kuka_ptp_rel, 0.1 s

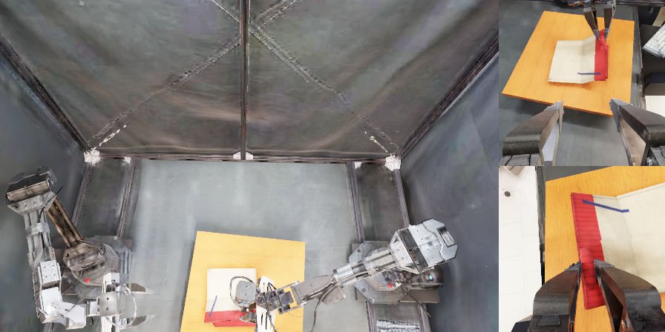R joints 20 1 21 -6 26 34, -150 -9 178, -18 63 -75, 95 -9 -30, 10. L joints -66 -32 35 54 78 -84, -137 224 298, 14 -80 -58, -99 -16 -1, 50. Camera -214 -6 1243, 44 -1 -90, 1 -100 2

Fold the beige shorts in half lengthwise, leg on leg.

R: PTP_REL {A1 1.02, A2 1.03, A3 -0.30, A4 -3.74, A5 0.72, A6 2.88}
R: GRIP(0.0)
L: GRIP(49.6)
